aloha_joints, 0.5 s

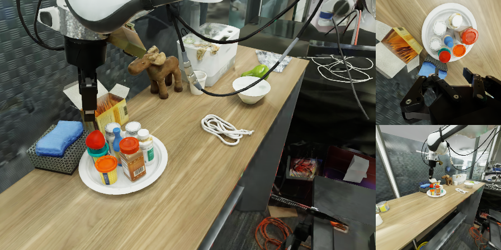R joints -2 32 9 -74 1 114 -37, 747 76 175, 13 11 -99, -66 75 0, 60. Camera 357 454 531, 30 -72 -62, -92 -39 0
[-0.042, 0.561, 0.159, -1.292, 0.011, 1.986, -0.649, 0.72]

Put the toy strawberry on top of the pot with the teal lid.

[-0.042, 0.563, 0.163, -1.303, 0.012, 1.996, -0.647, 0.72]
